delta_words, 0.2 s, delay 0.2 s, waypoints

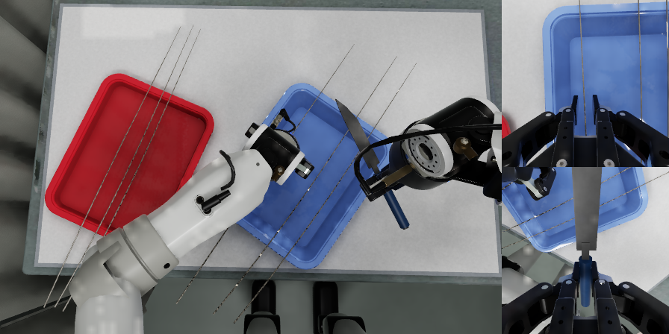R 197 602 67, -4 99 -12, 87 10 49, 15. L 57 762 153, 16 95 25, 80 3 -60, 22. Camera 837, -1 99 15, 100 1 0

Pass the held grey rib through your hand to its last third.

R right 0 tipaway 0 close 15 L right 13 down 3 away 15 tipnear 2 tipleft 2 open 1
